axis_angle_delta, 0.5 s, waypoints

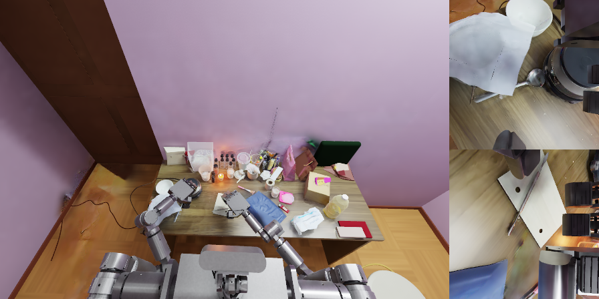R 468 12 99, 16 25 -96, -97 -15 -20, 37, tips -59 -67 136, -67 -111 133, -43 -127 131, -6 -90 63. L 470 272 174, -15 18 -97, 99 -4 -16, 78, tips -59 70 138, -74 156 130, -54 185 130, -11 105 32. Camera -74 9 1208, 68 3 -74, 5 -100 -1

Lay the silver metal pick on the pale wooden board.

right position: -1.9 -2.2 1.5; rotation: -0.11 0.00 0.99 2.4; gripper: 4.0; thumb: 0.0 0.0 0.0; index: 0.0 0.0 0.0; middle: 0.0 0.0 0.0; ring: 0.0 0.0 0.0
left position: 0.0 0.0 0.0; gripper: 8.0; thumb: 0.0 0.0 0.0; index: 0.0 -0.1 0.0; middle: 0.0 -0.1 0.0; ring: 0.0 0.0 0.0
